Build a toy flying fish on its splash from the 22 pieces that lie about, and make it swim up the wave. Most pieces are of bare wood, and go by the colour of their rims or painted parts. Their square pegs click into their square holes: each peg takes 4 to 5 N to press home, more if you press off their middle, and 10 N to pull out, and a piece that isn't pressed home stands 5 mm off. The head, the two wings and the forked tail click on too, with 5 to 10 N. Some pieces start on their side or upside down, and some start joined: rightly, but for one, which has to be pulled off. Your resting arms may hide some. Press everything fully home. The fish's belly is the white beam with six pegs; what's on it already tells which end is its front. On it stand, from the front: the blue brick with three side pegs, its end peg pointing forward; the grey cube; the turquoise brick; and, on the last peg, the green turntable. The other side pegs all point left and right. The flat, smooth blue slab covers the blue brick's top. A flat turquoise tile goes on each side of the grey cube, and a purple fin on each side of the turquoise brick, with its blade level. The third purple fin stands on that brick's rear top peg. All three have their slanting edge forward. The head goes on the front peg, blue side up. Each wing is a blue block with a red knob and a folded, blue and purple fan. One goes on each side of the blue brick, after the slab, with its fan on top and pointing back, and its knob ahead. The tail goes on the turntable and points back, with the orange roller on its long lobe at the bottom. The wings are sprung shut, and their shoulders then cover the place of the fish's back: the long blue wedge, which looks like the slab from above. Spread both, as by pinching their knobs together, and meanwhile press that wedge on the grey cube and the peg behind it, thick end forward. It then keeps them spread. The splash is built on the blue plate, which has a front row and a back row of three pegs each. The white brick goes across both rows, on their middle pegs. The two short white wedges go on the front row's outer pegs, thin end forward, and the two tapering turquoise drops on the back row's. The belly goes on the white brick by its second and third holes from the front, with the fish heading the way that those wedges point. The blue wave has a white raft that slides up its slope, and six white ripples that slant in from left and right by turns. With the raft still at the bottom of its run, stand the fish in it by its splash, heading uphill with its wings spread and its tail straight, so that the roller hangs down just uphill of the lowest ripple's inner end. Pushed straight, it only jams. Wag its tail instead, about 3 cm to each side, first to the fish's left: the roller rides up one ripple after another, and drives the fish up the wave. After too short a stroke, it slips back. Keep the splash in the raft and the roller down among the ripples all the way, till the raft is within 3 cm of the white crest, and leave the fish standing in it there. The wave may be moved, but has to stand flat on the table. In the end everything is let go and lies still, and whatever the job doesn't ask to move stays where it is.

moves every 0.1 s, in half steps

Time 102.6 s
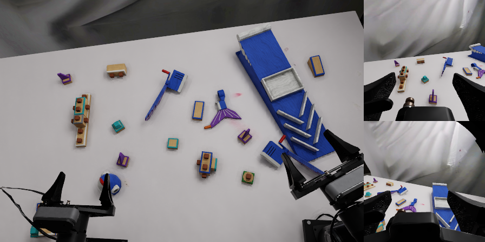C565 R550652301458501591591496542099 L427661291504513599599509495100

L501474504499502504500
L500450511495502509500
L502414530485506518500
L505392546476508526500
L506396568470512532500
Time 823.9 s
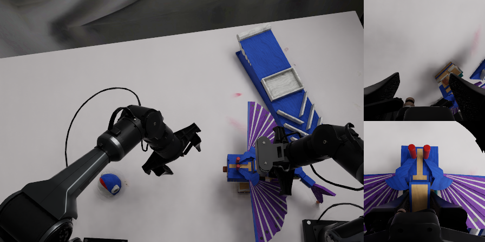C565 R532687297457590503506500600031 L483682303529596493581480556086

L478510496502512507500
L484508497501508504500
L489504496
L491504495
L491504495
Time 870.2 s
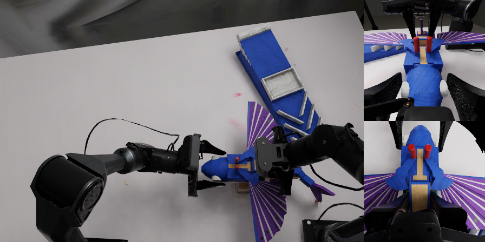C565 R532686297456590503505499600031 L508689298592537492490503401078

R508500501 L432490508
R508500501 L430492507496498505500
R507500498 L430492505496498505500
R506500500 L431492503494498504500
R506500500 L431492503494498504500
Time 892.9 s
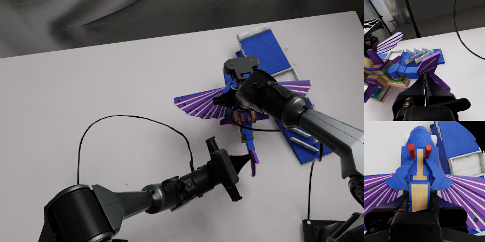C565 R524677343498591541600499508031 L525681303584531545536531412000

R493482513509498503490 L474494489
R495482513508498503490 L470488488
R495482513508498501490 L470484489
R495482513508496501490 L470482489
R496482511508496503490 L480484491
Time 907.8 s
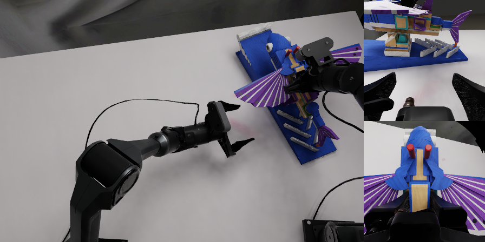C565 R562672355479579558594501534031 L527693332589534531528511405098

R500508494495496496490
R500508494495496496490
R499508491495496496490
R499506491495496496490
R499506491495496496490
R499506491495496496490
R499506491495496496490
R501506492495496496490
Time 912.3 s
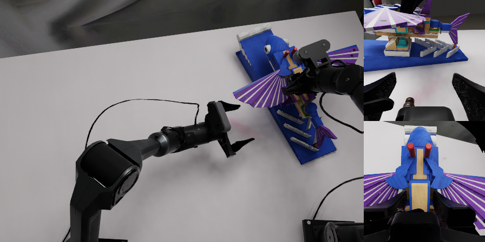C565 R562675356479579557594500534045 L527693332589534531529511405099

R498520487492498499500
R498520487492498499500
R502506477492498499500
R505492468492498499500
R508480458492498499500
R511478455489498500500
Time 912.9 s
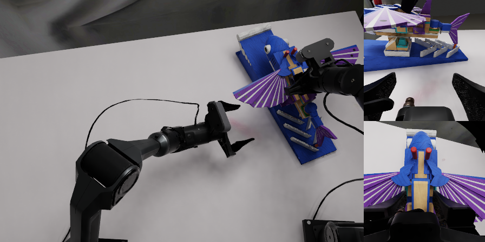C565 R562671354479579558594499535045 L527693332589534531529511405099

R515482444487498500500
R521484435485498499500
R527494423486498497500
R532510409484498497500
R531522405482496496500
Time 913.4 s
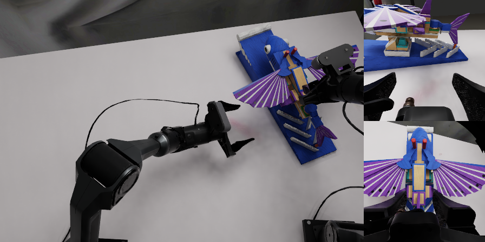C565 R568664342480580556594499535045 L527693332589534531529511405099

R529530404482496496488
R527536404482496498488
R526538407484496498494
R522544414483496500500
R516546423485496501500
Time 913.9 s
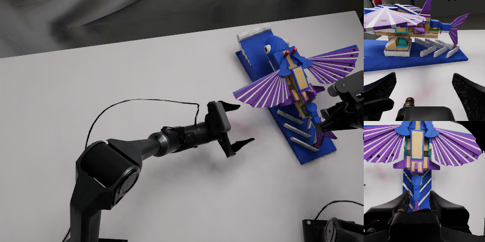C565 R575668327483583552593497536034 L527693332589534531529511405099

R512546434487496502500
R507540443489496502500
R504534453488496504500
R497528465490496505500
R494528470490498505500
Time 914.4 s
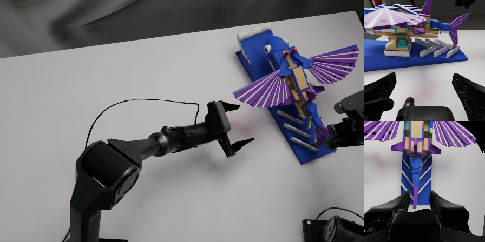C565 R579673318484585550593496537034 L527693332589534531529511405099

R493528472490498505500
R495528473490498505500
R497526473490498505500
R497526473492498506500
R495526473492498506500
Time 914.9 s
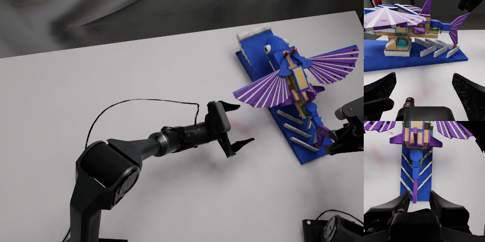C565 R580675316484586549593496537034 L527693332589534531529511405099

R492524476492498506500
R490520481492498506500
R488516485492498506500
R490514486492500506500
R490514486492500506500
R490514486492500506500
R490514486492498506500
R490514486492498506500
R490514486492498506500
R490514486492500506500
R490514486492500506500
R490514486492500506500
R490514486492498506500
R490514486492498506500
R484528490492500506500
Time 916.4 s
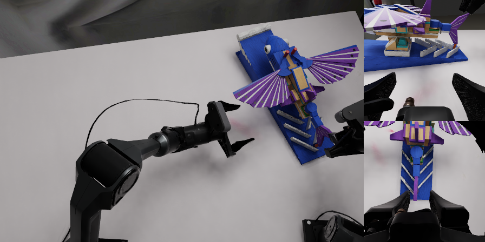C565 R580676315484586549593496537034 L527693332589534531529511405099

R479542495492500506500
R480552502492500506500
R483556507492502506500
R484556509492502506500
R484558509492500506500
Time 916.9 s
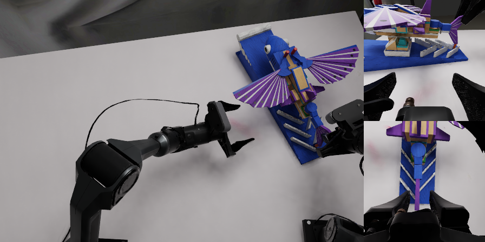C565 R578682317484586549593496537034 L527693332589534531529511405099

R485556507492500506500
R485552507492500506500
R486546504492500506500
R487542500490498505500
R487532493490498503478
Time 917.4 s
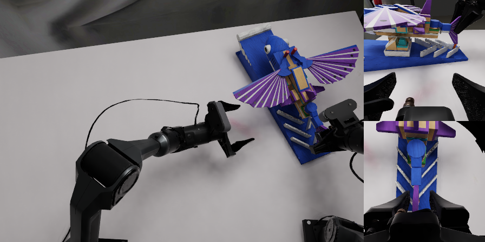C565 R577689321484586549593497536028 L527693332589534531529511405099

R489526490490498503478
R490522486492500506490
R491522484492500506500
R491522484490500505500
R491520484490498505500
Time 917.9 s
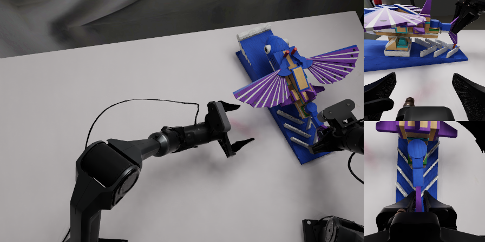C565 R576690321484586549593496537012 L527693332589534531529511405099

R480520478489506507500
R469520472489512507500
R460518482490518509500
R461514491491518507500
R465512498492518506500
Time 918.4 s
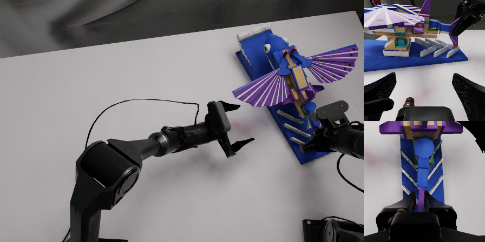C565 R572691321486586549596499529012 L527693332589534531529511405099

R467512497492514506500
R475512491490506505500
R478512490490504505500
R475514491488502504500
R474514495488504504500
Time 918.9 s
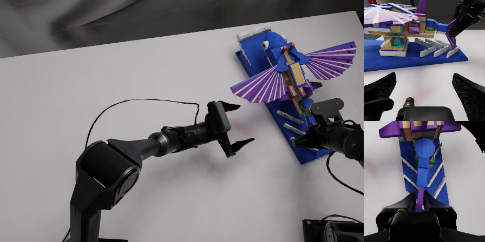C565 R569690323489585551598501519012 L527693332589534531529511405099

R476514496489506502500
R477514494489506502500
R482516490489504502500
R488516487489500502500
R490518486489498500500
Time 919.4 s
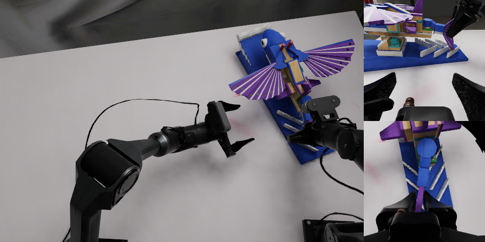C565 R566689325490585551599502514012 L527693332589534531529511405099

R492518487489496500500
R493518485489496500500
R493518485489496500500
R493518485489498500500
R493518485489498500500
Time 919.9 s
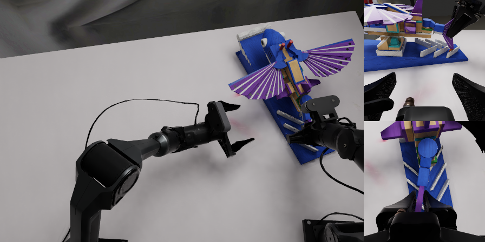C565 R566689325490585551599502515012 L527693332589534531529511405099

R493518485489498500500
R493518485489498500500
R493518485489498500500
R493518485489498500500
R493518485489496500500
R493518485489496500500
R493518485489496500500
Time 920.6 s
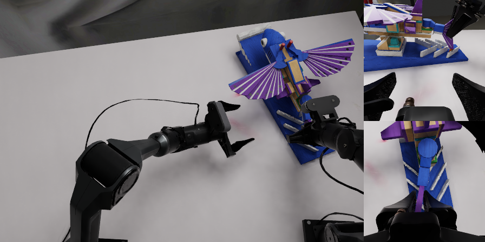C565 R566689325490585551599502515012 L527693332589534531529511405099

R493518485489498500500
R493518485489498500500
R493518483489498500500
R493518485489498500500
R505518487490492499500
R516516491490486499500
R524516492491478497500
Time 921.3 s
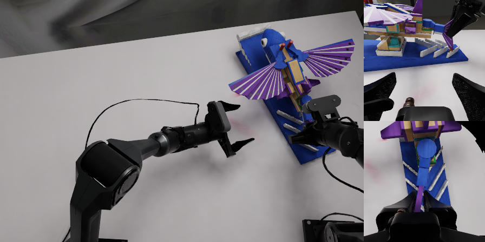C565 R568689325489585551598501519012 L527693332589534531529511405099

R524518492491476497500
R524516493492472497500
R523516495492470497500
R523514506492470497500
R521512514492472497500
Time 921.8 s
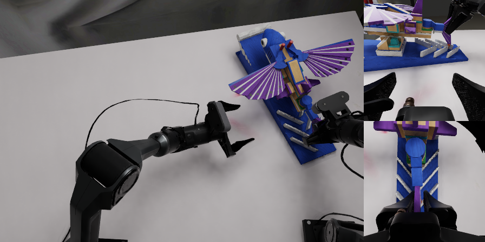C565 R574690327484586549593497536012 L527693332589534531529511405099

R513510511494480500500
R510508514494484500500
R510508519496488501500
R510506520496490501500
R510506519496492501500
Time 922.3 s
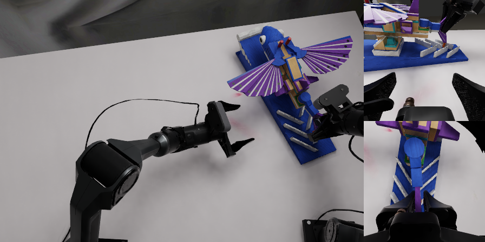C565 R576689331479586546588496547012 L527693332589534531529511405099

R509508512496496501500
R509508510496496501500
R509508512496494501500
R510508514496492501500
R511508512496494501500
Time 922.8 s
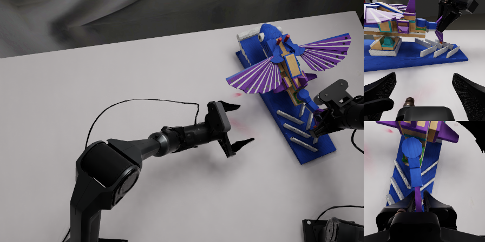C565 R576689334477586545585495552012 L527693332589534531529511405099

R508508507
R508510503
R507510498
R505510498
R505510498
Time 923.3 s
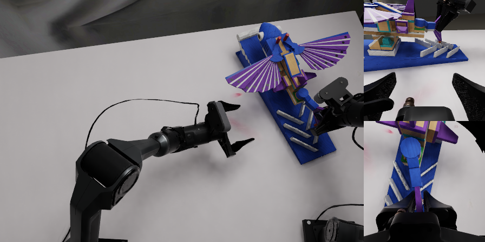C565 R577689335477586545585495553012 L527693332589534531529511405099

R506510496
R506510496
R506510496
R505510498
R505510498
R505510498
R506510496
R506510496
R506510496
R496512488496504501500
R489514477496508501500
R481514474495514502500
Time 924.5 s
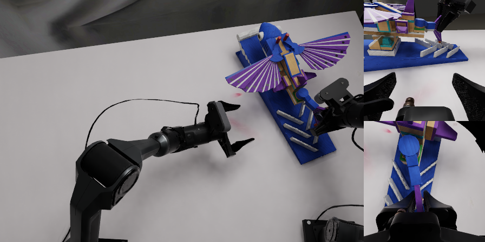C565 R577689334478587545586496550012 L527693332589534531529511405099

R474510472495520502500
R465508473496524505500
R461508472495526507500
R455508476495526509500
R452506481495526509500
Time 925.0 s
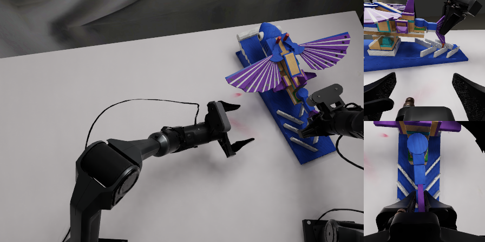C565 R571690331484587547594499534012 L527693332589534531529511405099

R463506485494518504500
R468506493495514502500
R472504501497512503500
R470502502497510503500
R470502502497508503500
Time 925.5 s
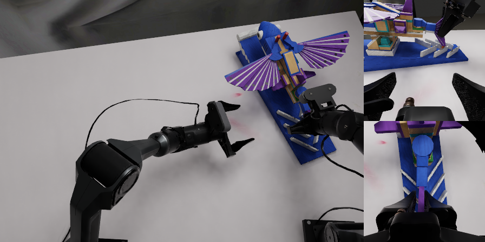C565 R567689332489587549598501521012 L527693332589534531529511405099

R475504500
R475504500495502502500
R472504501495502502500
R471504503495504502500
R472504501495504502500
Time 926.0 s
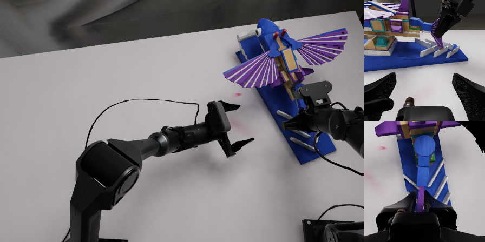C565 R564689334490587549599502515012 L527693332589534531529511405099

R477504498
R481506493
R484506492496496499500
R486506491496494499500
R486506491496496499500
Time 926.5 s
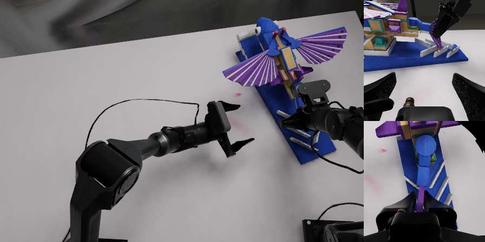C565 R563689334491586549599502513012 L527693332589534531529511405099

R486508491496496501500
R486508491496496501500
R486508491496494501500
R486508491496496501500
R486508491496496501500
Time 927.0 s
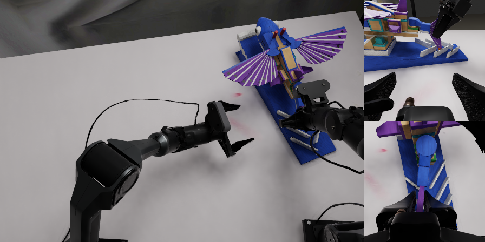C565 R563689334491586550599502514012 L527693332589534531529511405099

R488506492
R488508492496496501500
R488508492496496501500
R503506491496488501500
R518506491496480499500
R524508493497472497500
R525508494495470496500
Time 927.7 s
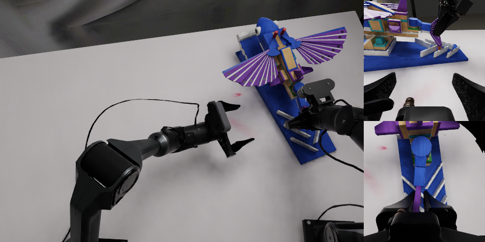C565 R566688335488586550598501521012 L527693332589534531529511405099

R527508501496466494500
R528508510496464494500
R519504519497468497500
R508502524496474499500
R510500527499482497500
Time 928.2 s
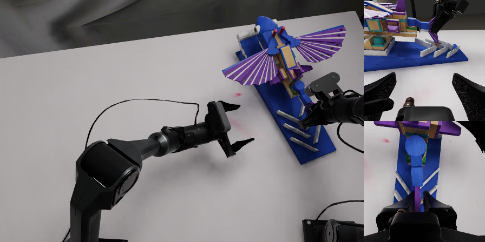C565 R572688338480587546591498542012 L527693332589534531529511405099

R510500525499486497500
R508500520501490498500
R509500518501492498500
R509500516501494498500
R509500518499494497500
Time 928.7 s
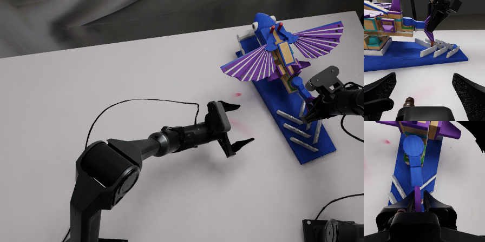C565 R573688342478587544587497549012 L527693332589534531529511405099

R509500518498494499500
R507502515500494500500
R506502508
R505502504
R504504501
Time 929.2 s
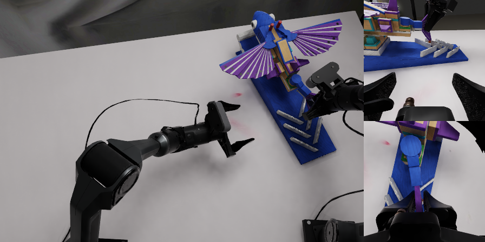C565 R573687344476587544585496553012 L527693332589534531529511405099

R504504501
R504504499
R504504499
R504504499
R504504499
R504504499
R504504499
R504504499
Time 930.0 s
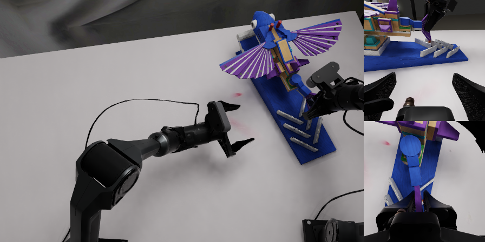C565 R573687345476587544585497553012 L527693332589534531529511405099

R504502499
R504502499
R493506489498506499500
R483506477496512499500
R475506474497518501500
R469504472497520501500
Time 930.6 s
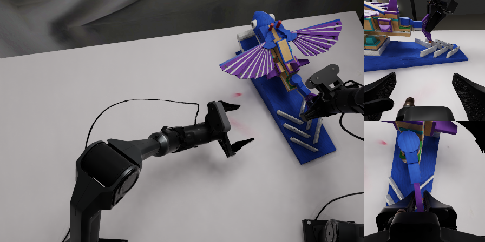C565 R573688343479587545588497547012 L527693332589534531529511405099

R461504473499522504500
R458504475498524506500
R452502481497524508500
R448500486495522507500
R459500490496514505500
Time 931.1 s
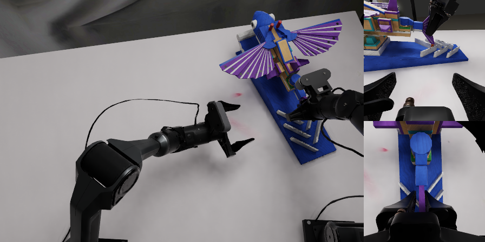C565 R566689341485587546596501529012 L527693332589534531529511405099

R465498496499512504500
R467496503499510502500
R466494505499510502500
R466494507499506502500
R469496504
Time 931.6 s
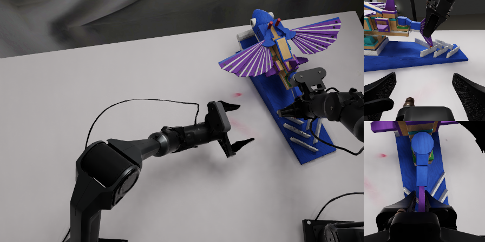C565 R563688342489588547598502519012 L527693332589534531529511405099

R470496502501500503500
R469496504499502502500
R466496505499502502500
R466496505499502502500
R473496499
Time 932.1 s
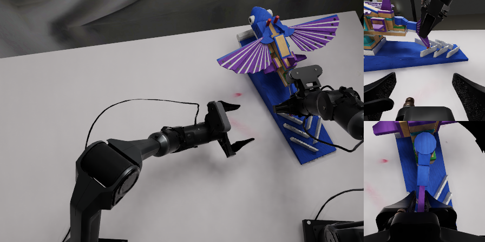C565 R561688344491587548599503514012 L527693332589534531529511405099

R478498496
R480498495
R481500493
R481500493
R483500494
R483500494
R483500494
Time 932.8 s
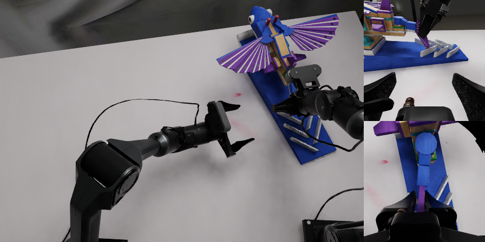C565 R560688344491587548599503514012 L527693332589534531529511405099

R483500494
R481500493
R484500492
R488500492
R490502492
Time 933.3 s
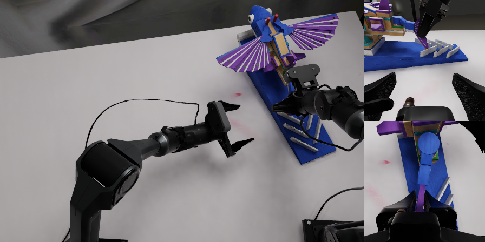C565 R559687344491587549599502515012 L527693332589534531529511405099

R490502492
R490502492
R490502492
R490502492
R491502490
R491502490
R491502490
R491502490
R491502490
R505502493498492499500
R517502493498486499500
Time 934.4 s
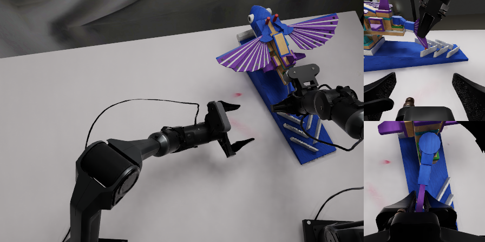C565 R559687344490587548598502517012 L527693332589534531529511405099

R527502495499478497500
R530502498499476497500
R535502502499474496500
R539502505499472496500
R537500521500472494500
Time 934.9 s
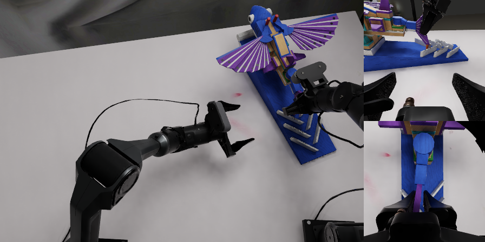C565 R565687345483587546594500535012 L527693332589534531529511405099

R534498531502474494500
R525498530501482496500
R520498526501486498500
R520496528501488498500
R520496528501490496500
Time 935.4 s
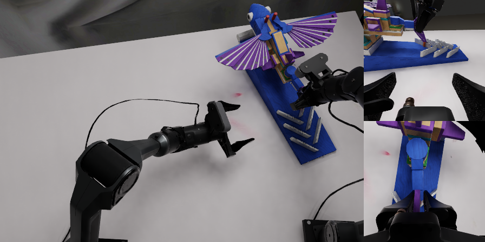C565 R568686351478587543587498549012 L527693332589534531529511405099

R520496526503492497500
R519496519
R519496519503496499500
R520496522503498499500
R520496522503496499500
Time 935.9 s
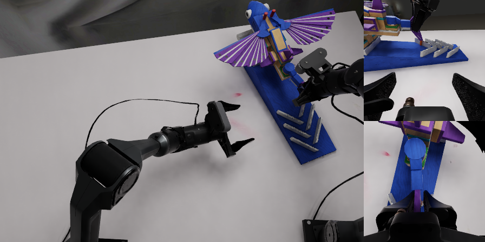C565 R568686354476587542584497555012 L527693332589534531529511405099

R520496522503496499500
R520498516
R518498510
R517498506
R517498506
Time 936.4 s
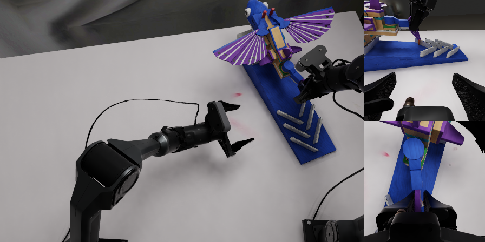C565 R569686356475587542582497557012 L527693332589534531529511405099

R517498506
R517498506
R517498506
R517498506
R517498506
R516500503
R514500503
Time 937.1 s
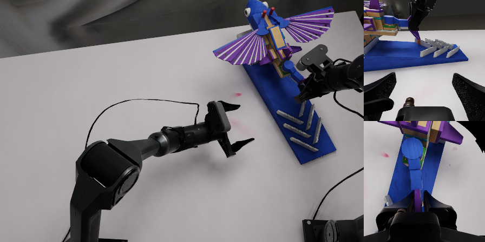C565 R569686356474587542582498557012 L527693332589534531529511405099

R514500503
R514500503
R514500503
R514500503
R512500502
R509500503
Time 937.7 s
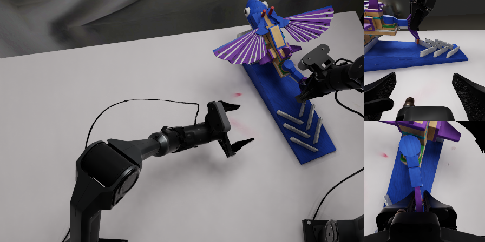C565 R570686356474587542583498556012 L527693332589534531529511405099

R506500502
R504500501
hold
hold
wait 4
R498502493501500496518
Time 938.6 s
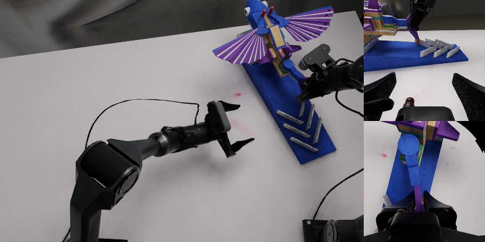C565 R571686356475587543583497555017 L527693332589534531529511405099

R495504485501500496518
R495482471499500497508
R491458461
R491442454494498504500
R492438451494496506500
